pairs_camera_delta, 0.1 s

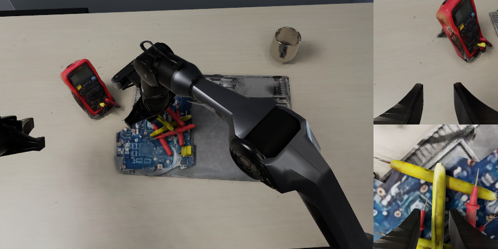R -77 -26 776, -9 38 92, 72 -61 32, 28. L -327 -3 621, 11 -33 94, 99 13 -7, 29. Camera 715, 0 -46 -89

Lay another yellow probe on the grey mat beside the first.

R: position x=+2 y=+4 z=+10 rotation rx=-0.1 ry=+0.7 rz=+0.5 grip=+1 | L: position x=+0 y=+0 z=+0 rotation rx=+0.0 ry=+0.0 rz=-0.1 grip=+1
